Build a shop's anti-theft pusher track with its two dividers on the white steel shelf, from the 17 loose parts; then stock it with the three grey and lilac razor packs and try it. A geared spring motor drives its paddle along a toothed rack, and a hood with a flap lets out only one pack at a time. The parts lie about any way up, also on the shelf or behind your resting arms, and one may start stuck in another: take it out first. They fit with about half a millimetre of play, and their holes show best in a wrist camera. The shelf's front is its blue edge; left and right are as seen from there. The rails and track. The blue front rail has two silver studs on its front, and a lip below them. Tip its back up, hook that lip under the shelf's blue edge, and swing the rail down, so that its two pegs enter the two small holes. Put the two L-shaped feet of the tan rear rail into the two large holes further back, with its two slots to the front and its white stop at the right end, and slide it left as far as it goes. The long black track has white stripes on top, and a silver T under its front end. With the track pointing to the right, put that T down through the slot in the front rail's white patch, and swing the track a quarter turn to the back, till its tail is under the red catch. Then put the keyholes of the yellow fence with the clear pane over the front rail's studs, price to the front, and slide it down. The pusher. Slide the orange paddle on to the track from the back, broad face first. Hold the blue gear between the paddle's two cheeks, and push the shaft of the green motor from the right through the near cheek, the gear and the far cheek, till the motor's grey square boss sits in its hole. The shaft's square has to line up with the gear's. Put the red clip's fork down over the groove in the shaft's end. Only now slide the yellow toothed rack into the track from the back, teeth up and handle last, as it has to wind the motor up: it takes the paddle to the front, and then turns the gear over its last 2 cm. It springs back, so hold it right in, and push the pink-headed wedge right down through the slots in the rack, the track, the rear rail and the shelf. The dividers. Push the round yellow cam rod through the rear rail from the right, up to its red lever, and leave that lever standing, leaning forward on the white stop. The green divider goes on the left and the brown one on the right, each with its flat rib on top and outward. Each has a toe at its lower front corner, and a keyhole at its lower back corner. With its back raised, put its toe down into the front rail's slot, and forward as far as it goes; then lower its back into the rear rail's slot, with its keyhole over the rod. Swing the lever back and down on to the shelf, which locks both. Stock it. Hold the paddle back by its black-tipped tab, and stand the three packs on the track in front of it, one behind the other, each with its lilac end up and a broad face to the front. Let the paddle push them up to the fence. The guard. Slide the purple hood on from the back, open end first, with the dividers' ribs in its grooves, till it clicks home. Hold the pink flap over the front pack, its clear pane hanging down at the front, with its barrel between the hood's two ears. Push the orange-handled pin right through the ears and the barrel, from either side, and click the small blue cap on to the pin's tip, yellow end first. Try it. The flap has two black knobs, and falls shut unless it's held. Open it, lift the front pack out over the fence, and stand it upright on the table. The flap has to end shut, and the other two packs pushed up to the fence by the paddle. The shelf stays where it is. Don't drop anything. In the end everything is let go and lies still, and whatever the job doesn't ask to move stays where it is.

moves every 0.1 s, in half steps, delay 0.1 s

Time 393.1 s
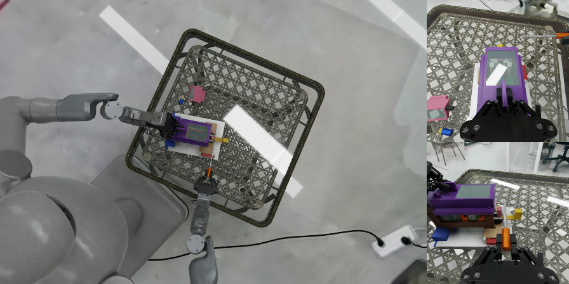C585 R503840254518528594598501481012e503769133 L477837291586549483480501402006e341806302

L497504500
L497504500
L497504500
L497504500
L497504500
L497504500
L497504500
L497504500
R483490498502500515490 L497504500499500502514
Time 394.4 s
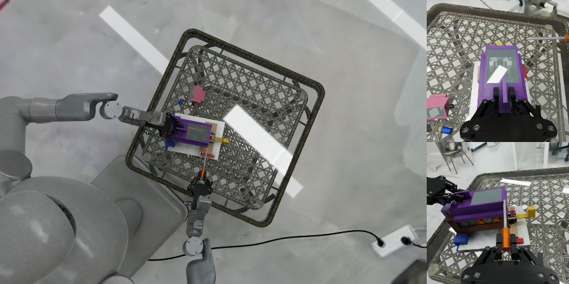C585 R496837254512527596596522482012e502768131 L476837292585549483480500402015e340806302

R460494510507500538490 L480490504
R457494513507500538490 L462476507
R457494513507500538490 L447468509
R457494513507500535490 L466472539500498503540
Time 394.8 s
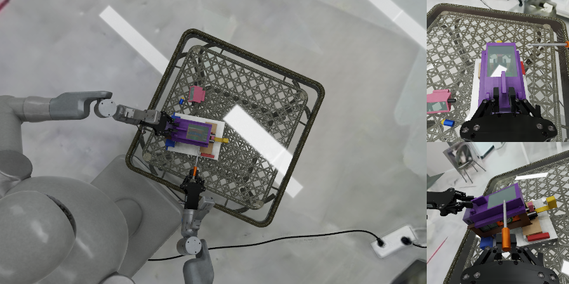C585 R487836256505524597584551483012e503770133 L469833293585549483480500402015e336803303

R460496513508500533490 L490482563500496506540
R471496509506498524490 L504484556503496503540
R475500507504498520490e499516504 L512502553503498503525
R475500510505500525490 L515520558502498504513
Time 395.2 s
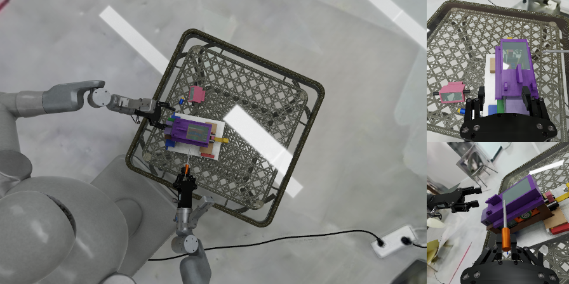C585 R481835258500520598574565486012e504772135 L468831302584552484482500402061e334800305

R472502508503500527490 L517522557502496504505
R474500509503500524490 L518526553502496504500
R472498510505500525490 L519534554500498506500
R471498509506500524490 L518534550
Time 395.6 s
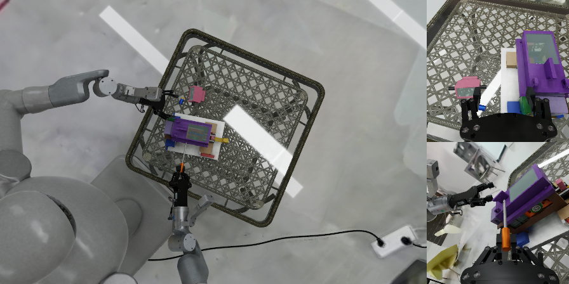C585 R476835259497518598561578488012e504775136 L471837314582556487484500401069e339800306

R472500510505500525490 L519536548500498503500
R472502510505500528490 L519544548502496504500
R474500509506500524490 L517540541
R474502509503500524490 L515544537500498503500
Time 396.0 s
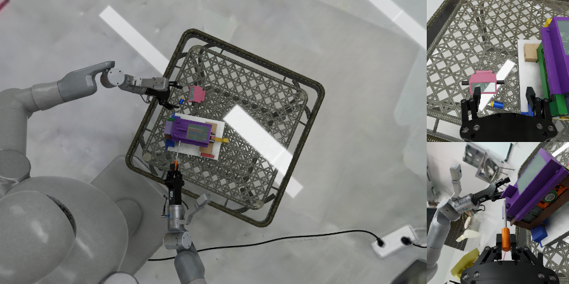C585 R471834261495513599546588491012e504778139 L474846324581558489486500401069e345801307

R472500510505500525490 L514550536
R474500509504500522490 L513548530500500503500
R485504505501500514490 L510528516
R495502503 L509522508
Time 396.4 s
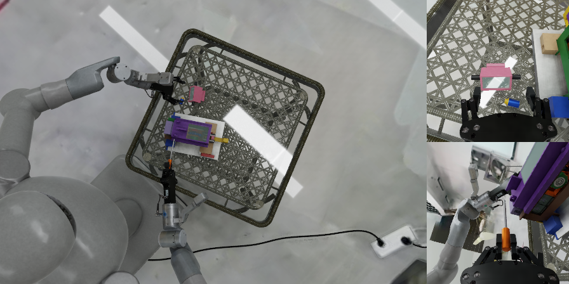C585 R465834262493509599531595493012e504781141 L476856331579560490487500401069e351803307

Re494508495 L506526505
Re494508495 L505530504
L503526503500500503500
L503520500
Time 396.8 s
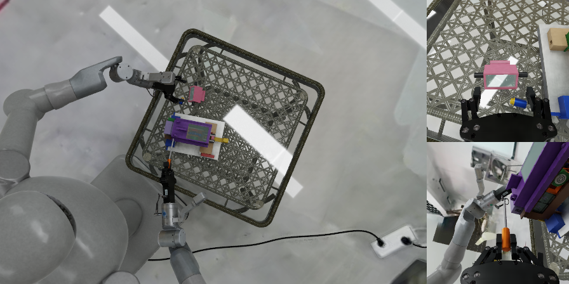C585 R465834262493509599530595493012e504782140 L476861333579561490487500401069e354804306

L504514501e509512492
L504512501e508512491
L506514500
L504516501
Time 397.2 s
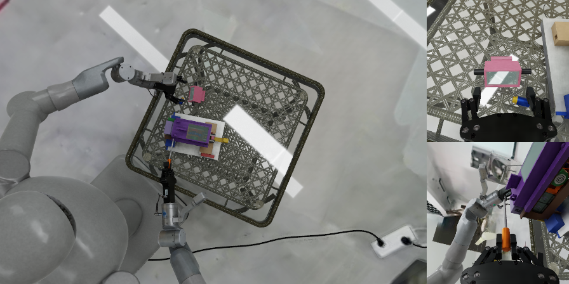C585 R465834262493509599530595493012e504783140 L477864333579561490487501401069e356805305

L503510500
L503504497
L503502497
L503502497
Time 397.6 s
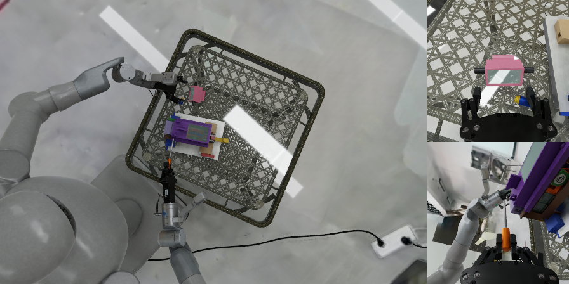C585 R465834262493509599530595493012e504783140 L477865334579561490487500401069e356806305

hold
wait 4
L513510498499498492500
L522518496499498486500
L514522493498500490500
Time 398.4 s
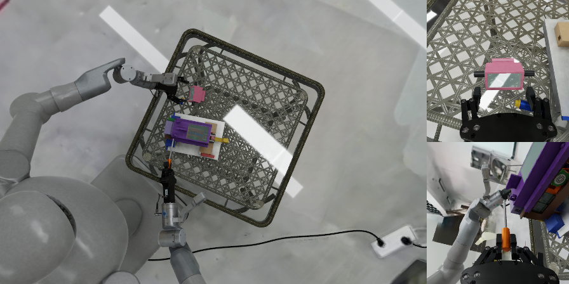C585 R465834262493509599530595493012e504783140 L479866333581558490487501401069e357807304

L513516498
L514512499
L515508498500500497500
L513506498
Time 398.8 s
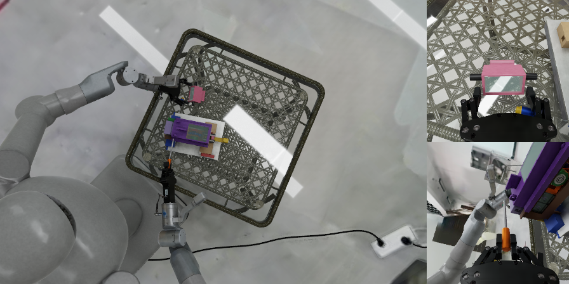C585 R465834262493509599530595493012e504783140 L482869332583555490487501401069e361809303

L511508499
L514506499
L511504499
L508504499
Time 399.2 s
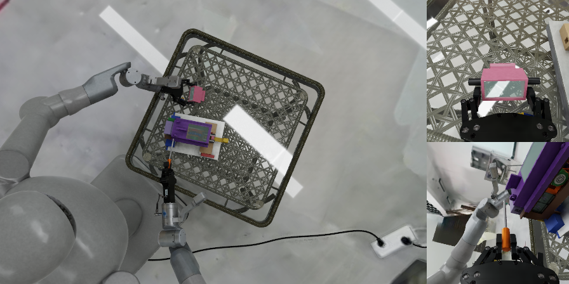C585 R465834262493509599530595493012e504783140 L484871332583554490487501401069e363809302

L508504499
L506502500500498500460
L501502498500500500460
L497504500499500502460
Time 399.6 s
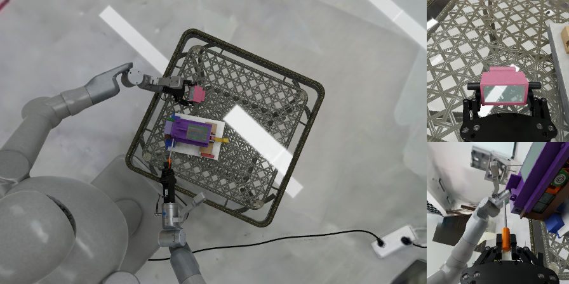C585 R465834262493509599530595493012e504783140 L485871332584554490487501401064e365810302

L497504500499500502460
L499504502500500500460
L499504502
L497504500
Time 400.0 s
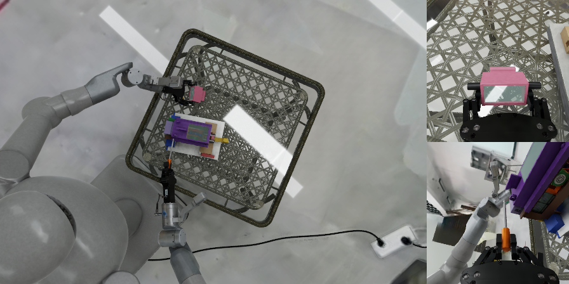C585 R465834262493509599530595493012e503783140 L485871332584553489487501401064e365809302

hold
hold
L497504500
L497504500
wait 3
R498512487 L497472497
R494526473 L497442497
R497524476 L502442501
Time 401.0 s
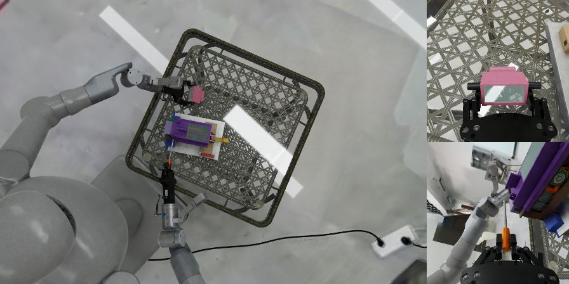C585 R465836260493509599531595494012e503783140 L484868331583555489487500401064e362809302

R499512489 L494440498501500493490
L485432487499500492490
L478426483499500489490
L470432474498502487490
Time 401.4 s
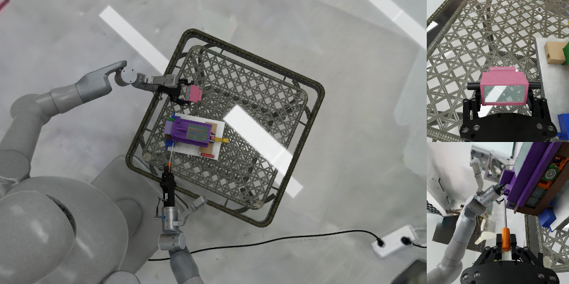C585 R465838259493509599530595493012e503783139 L482856329585551489487501401064e354807304

L463440470499502486490
L461444469499502486490
L458448463498502485490
L458450460497502482490
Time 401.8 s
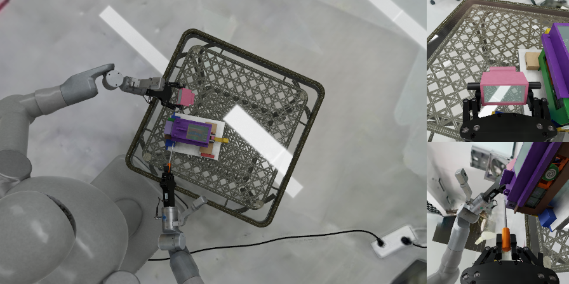C585 R465838259493509599530595493012e503783139 L474845322590542487485500401064e341805303

L455456458496502483490
L473474476498502490490
L471478475499502489490
L463466463499502483490
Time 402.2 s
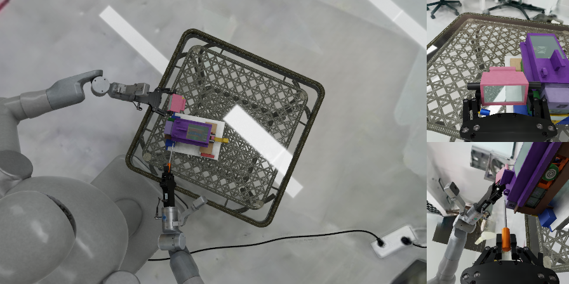C585 R465838259493509599530595493012e503783139 L467839315593534485484500401064e330803300

L451468452496502483490
L470480471498502490490e465496483
L472490468499502489490e469500478
L469482454496502480490
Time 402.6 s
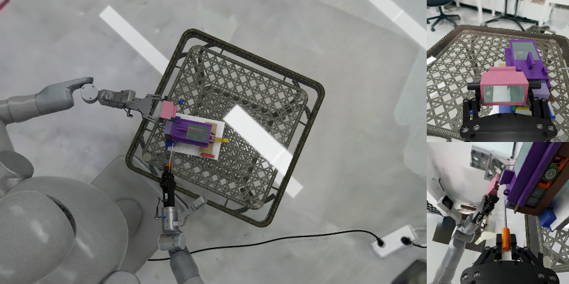C585 R465838259493509599530595493012e503783139 L460834307596524483483501402064e322801297

L462490449495502482490
L474494466496502489490
L491508476498502493490
L506512481499500492490
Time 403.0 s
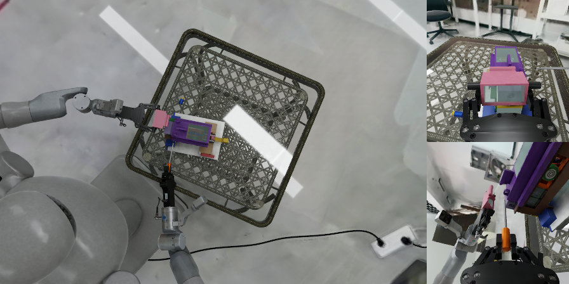C585 R465838259493509599530595493012e503783139 L454834300597516481481500402064e317800294

L510518482498500493490
L509514487
L508508491
L507504492500500494490
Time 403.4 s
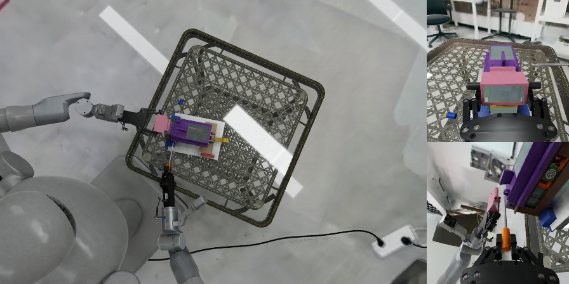C585 R465838259493509599530595493012e503783139 L455838296597513481481500402064e318803292

L507504492500500494490
L508506494
L513502498
L511498502
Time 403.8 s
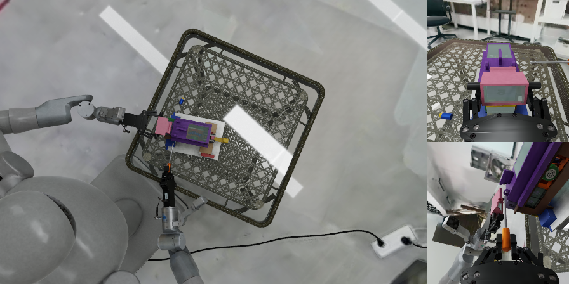C585 R465838259493509599530595493012e503783139 L457841295597512481480500402064e319806291

L509494502
L506492502
L504492501
L504492501
L504492501
L505492504
L505492504
L503494503
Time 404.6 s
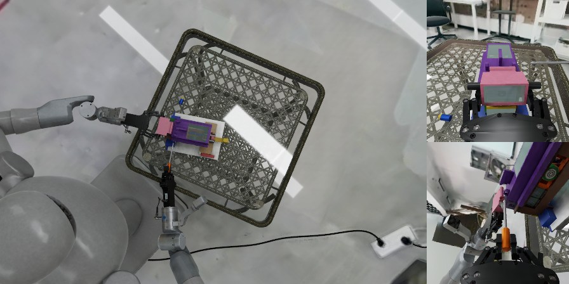C585 R465838259493509599530595493012e503783139 L458841295597511481481500402064e321807290

L502494501
L502494501
L502494501
L502496501
L502496501
L502496501
L502496501
L502496501
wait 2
L504498501500500494490
L509500502499500489490
L507506501499500492490
L507508498500500494490
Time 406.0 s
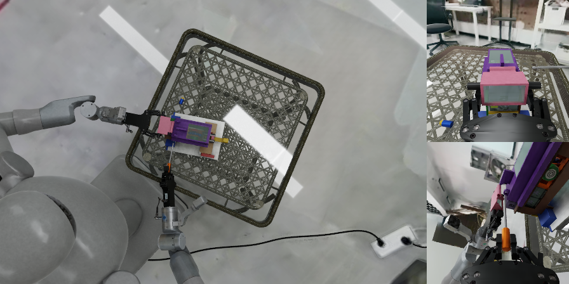C585 R465838259493509599530595493012e503783139 L459839295598505481481501402064e322809290

L505508497
L505508497
L505506497
L505506497
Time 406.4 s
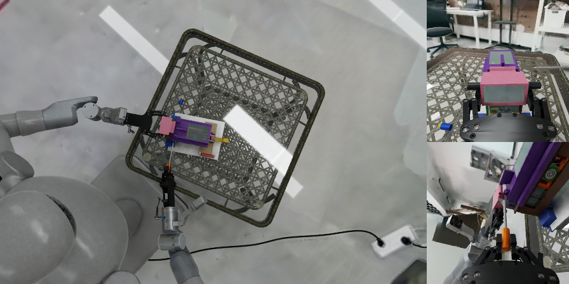C585 R465838259493509599530595493012e503783139 L460840295598504481481501402064e323810289

L505508497
L504508498
L504508498
L505510497
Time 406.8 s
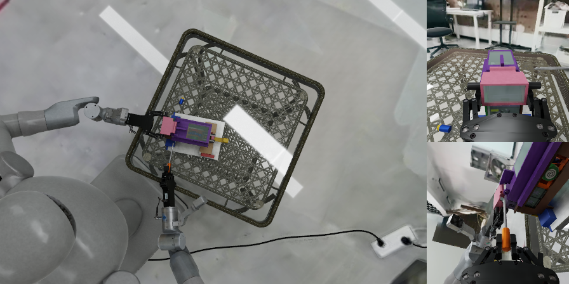C585 R465838259493509599530595493012e503783139 L461840295598504481481501402064e324811289

L505508497
L505508497
L504508498
L504508498
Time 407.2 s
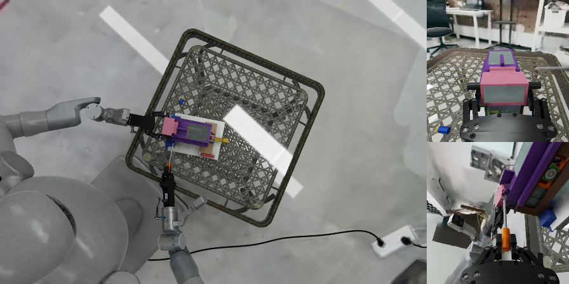C585 R465838259493509599530595493012e503783139 L463841294598504481481501402064e326812288

L503506497
L501506498
L498506499
L498504499
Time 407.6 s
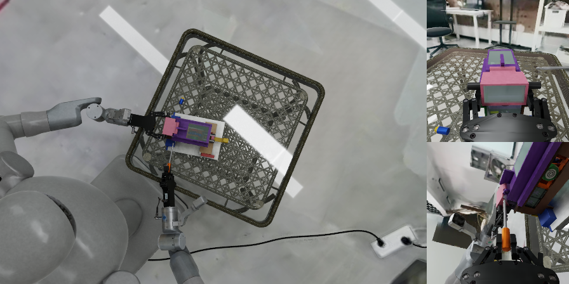C585 R465838259493509599530595493012e503783140 L463842294598504481481501402064e326812288

L498504499
L498506499
L498506499
L498504499
L498504499
L498504499
L498504499
L498504499
L498504499
L498504499
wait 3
R501504508
R501506514
R501506517
R504506517
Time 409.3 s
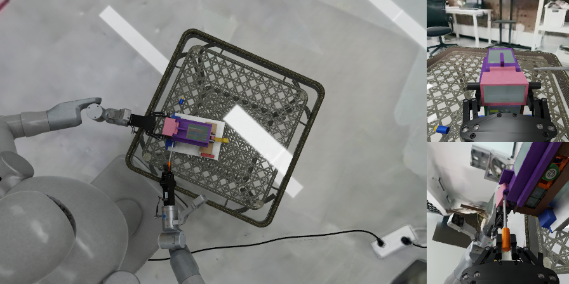C585 R465839261493509599531595494012e503784141 L463842294598504481481501402064e326812288

R505504512
R504502511
R504500514
R502498513
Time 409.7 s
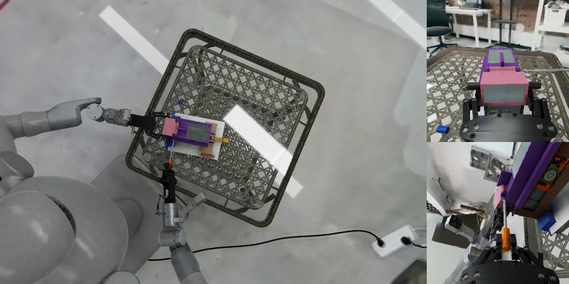C585 R465840263493509599531595493012e503785142 L463842294598504481481501402064e326812288

R502498510
R503500505
R502500504
hold
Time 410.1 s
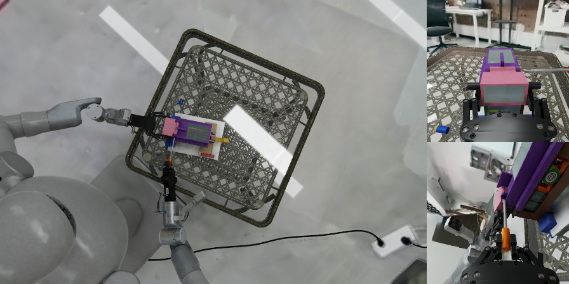C585 R465839263493509599531595493012e503786143 L463842294598504481481501402064e326812288

hold
hold
hold
L500502500500498503490
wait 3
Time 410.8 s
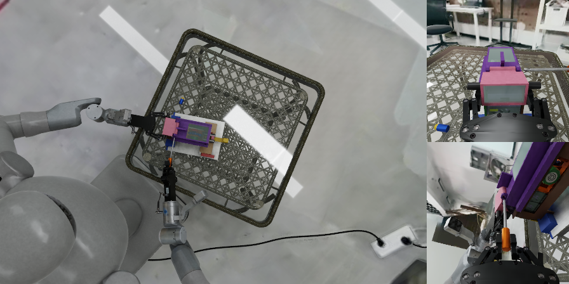C585 R465839264493509599530595493012e504786144 L463842294598505481481501402064e326812288

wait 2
R502500504503502500490
R502500507
R500500506
R500500506
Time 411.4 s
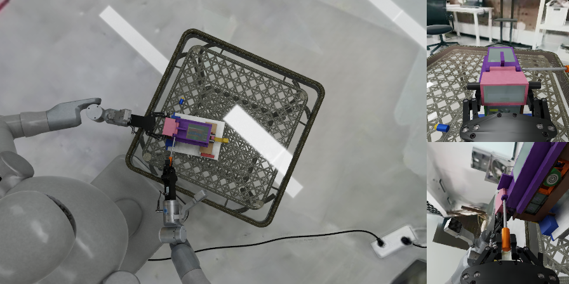C585 R466839265494508599530595494012e504786144 L463842294598505482482501402064e326812288

R500500506
R500500506
R502500507
R502498507
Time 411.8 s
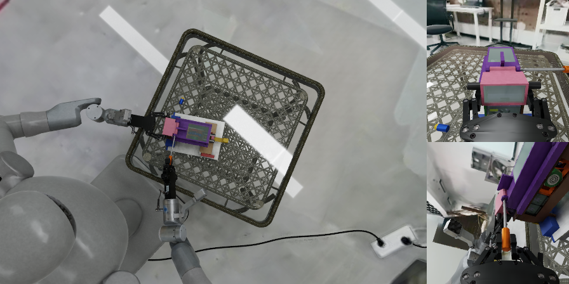C585 R466839266494508599530595494012e504787145 L463842294598505482482501402064e326812288

R502498507
R502500507
R502500507
R502500507e495508496
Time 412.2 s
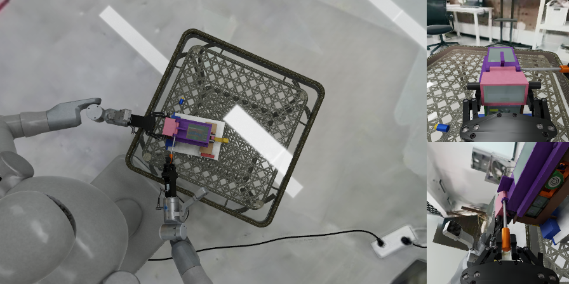C585 R466839267494508599530595494012e504788146 L463842294598505482482501402064e326812288

R502500507e494508495
R502500504
hold
hold
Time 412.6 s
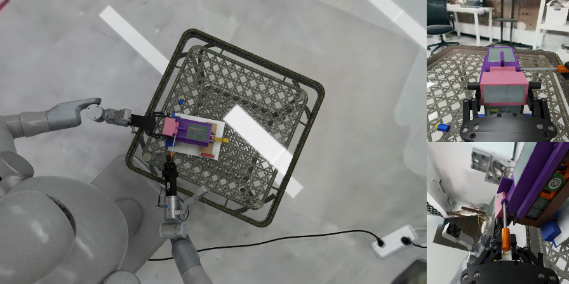C585 R467839268494508599530595494012e503788146 L463842294598505482482501402064e326812288

hold
hold
R500498506 L500500500499502502514
R502498513 L500500500499502502507
R502500510 L500500500500500500506
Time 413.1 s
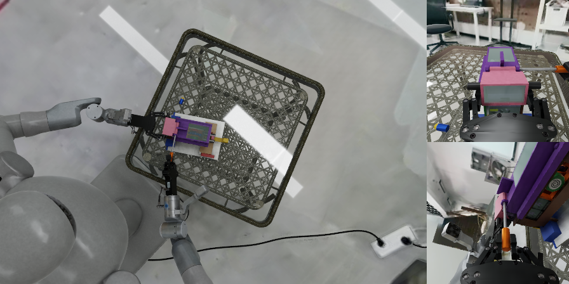C585 R467839270494508599530595494012e503789146 L463843294598506481481500402068e326812288

R502500510 L502498504
R504500511 L502498504
R502498510
R502498507 L497500503
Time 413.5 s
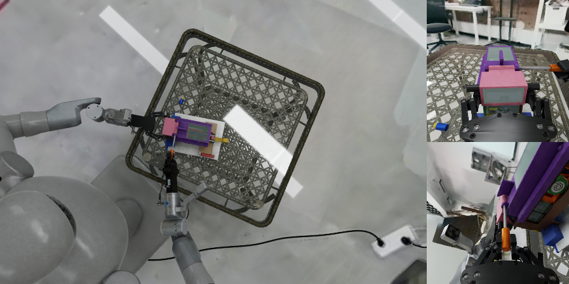C585 R467839271494508599531595494012e503789148 L463843294598506481481500402069e326812288

R502500507 L492502503
R503500508 L486506504
R503500508 L486506507
R503498505e495508496 L486506507
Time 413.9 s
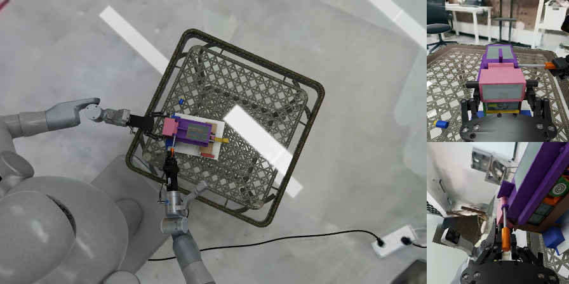C585 R467839273494508599531595494012e503790148 L461844294598506481481500402069e324811288

R502498504e494508495 L486506507
R502500501 L486506507
L486506507
R502500501 L486504507
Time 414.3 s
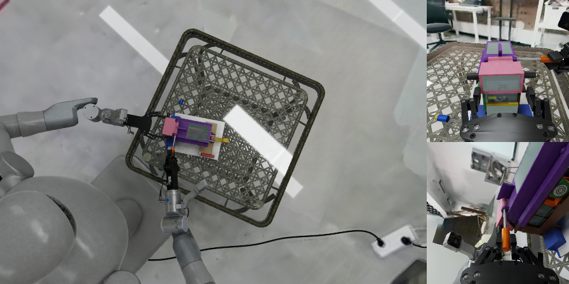C585 R468839274494508599530595494012e503791148 L458845295598506481481501402069e323811288

R500500503 L486506507
R502500504 L488506508
L488506508
R500500503 L486504507
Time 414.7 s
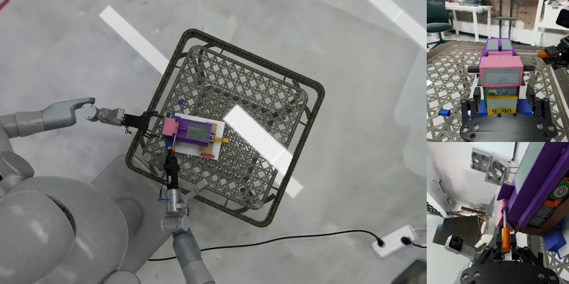C585 R468839274494508599530595494012e503791149 L456847295598506481481500402069e322810288

R500500503 L489504506
R502500507 L493502505
R504498511 L499498504
R502498510 L499498504
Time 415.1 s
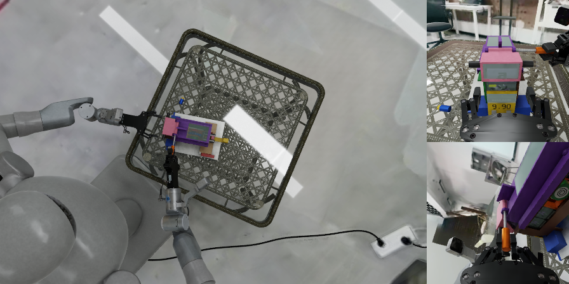C585 R468839275494508599531595494012e503792149 L454847295598506481481500402069e321809288

R504500511e494510500 L499496504
R504500514e494512500 L500496503
R502500507 L502498504
R502500507 L502496504
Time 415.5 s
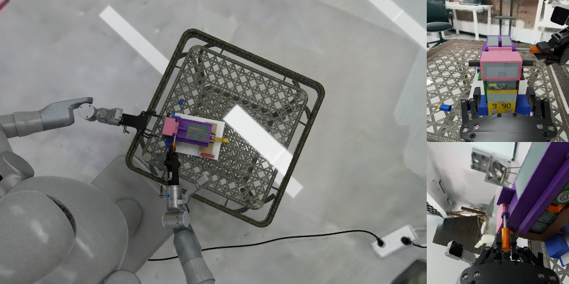C585 R469839278494508599530595494012e502793150 L454848296598506481481500402069e321809288

R504500511 L502496504
R502500510 L500496503
R502498510 L500496503
R502498513 L502496504
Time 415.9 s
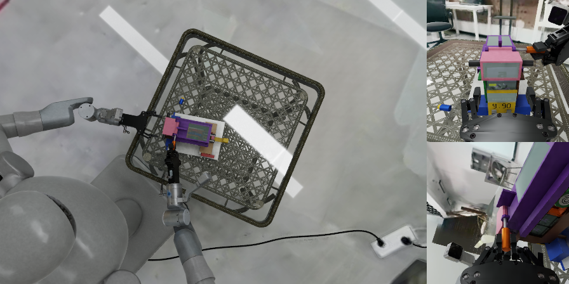C585 R469839279494508599531595494012e502794151 L454848296598506481481500402069e321809288

R502498510 L502496504
R502500510 L502496504
R502500513 L500496503
R502498510 L500496503
